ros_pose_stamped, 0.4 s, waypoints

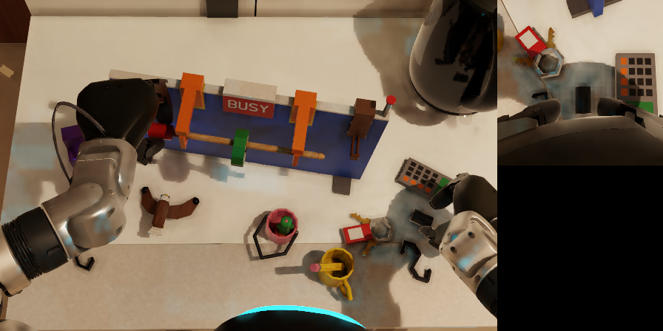R 330 -221 33, 12 48 -87, 92 -39 -8, 35, tips -30 62 127, -28 105 123, -56 44 54. L 355 156 176, 22 -25 -94, 97 -6 24, 17, tips 6 74 129, 2 96 132, 43 41 59. Camera 16 30 871, 40 2 -92, 10 -100 2
right_pose: {position: {x: 0.3297, y: -0.2207, z: 0.0330}, orientation: {x: -0.811, y: -0.526, z: -0.189, w: 0.174}}
right_gripper: {position: 0.0346}
right_thumb: {thumb_x: -0.0304, thumb_y: 0.0621, thumb_z: 0.1271}
right_index: {index_x: -0.0284, index_y: 0.1050, index_z: 0.1230}
right_middle: {middle_x: -0.0561, middle_y: 0.0443, middle_z: 0.0539}
left_pose: {position: {x: 0.3550, y: 0.1565, z: 0.1760}, orientation: {x: 0.729, y: 0.663, z: -0.004, w: 0.168}}
left_gripper: {position: 0.0166}
left_thumb: {thumb_x: 0.0062, thumb_y: 0.0740, thumb_z: 0.1292}
left_index: {index_x: 0.0020, index_y: 0.0961, index_z: 0.1320}
left_middle: {middle_x: 0.0430, middle_y: 0.0409, middle_z: 0.0587}

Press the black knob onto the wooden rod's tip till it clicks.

right_pose: {position: {x: 0.3307, y: -0.2204, z: 0.0276}, orientation: {x: -0.812, y: -0.525, z: -0.191, w: 0.172}}
right_gripper: {position: 0.0312}
right_thumb: {thumb_x: -0.0305, thumb_y: 0.0615, thumb_z: 0.1272}
right_index: {index_x: -0.0285, index_y: 0.1054, index_z: 0.1231}
left_pose: {position: {x: 0.3549, y: 0.1567, z: 0.1758}, orientation: {x: 0.729, y: 0.664, z: -0.005, w: 0.169}}
left_gripper: {position: 0.0000}
left_thumb: {thumb_x: 0.0062, thumb_y: 0.0742, thumb_z: 0.1291}
left_index: {index_x: 0.0022, index_y: 0.0969, index_z: 0.1323}
left_middle: {middle_x: 0.0430, middle_y: 0.0410, middle_z: 0.0587}
